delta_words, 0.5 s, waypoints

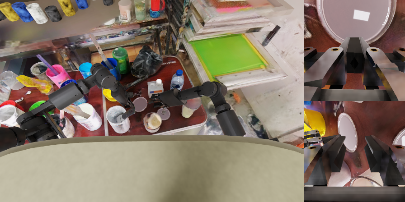R 0 709 390, -62 75 23, 71 66 -24, 28. L -131 766 409, 26 96 5, 16 0 -99, 0. Base. Head 0 60. Camera 785, -1 87 50, 100 1 0

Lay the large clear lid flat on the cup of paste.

R left 39 down 34 away 10 ccw 1 close 1 B500500500 E500500
